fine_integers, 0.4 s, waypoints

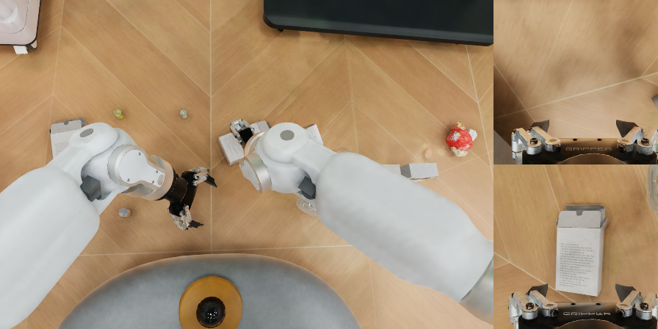R 496 -78 83, 30 12 -95, -87 -38 -32, 87. L 369 1 68, -17 -47 -87, 94 -35 1, 89. Camera 306 -3 776, 21 -12 -97, -5 -99 11
49611,-7758,8319,-23932,15676,-2704,8693,36869,136,6759,22833,15792,-6073,8929

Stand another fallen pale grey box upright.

51841,-6860,2714,-23637,15963,-2686,8746,36900,3040,6739,22887,15742,-6061,8960
